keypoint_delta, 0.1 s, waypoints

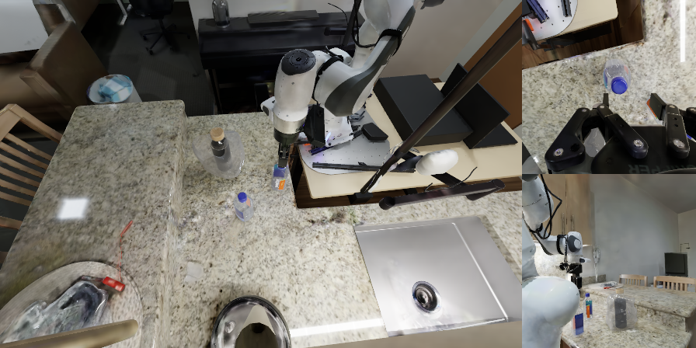R 81 594 409, 0 100 1, -13 1 -99, 64. Camera 823, 1 87 50, 100 -1 0

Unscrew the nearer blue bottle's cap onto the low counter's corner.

R505530510501499504499499495
